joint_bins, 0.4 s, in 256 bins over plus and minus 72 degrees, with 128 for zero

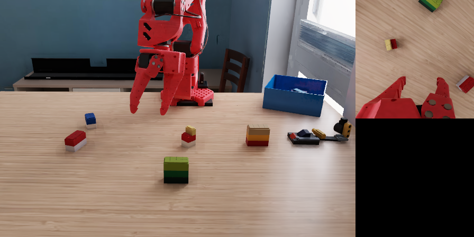R joints 17 -34 48 60 -37, 160 -54 52, 25 -8 -96, 51 -84 20, 44. Camera 652 -14 245, -92 -1 -40, -1 100 0

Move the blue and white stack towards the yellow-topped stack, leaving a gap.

176 181 75 153 160 99
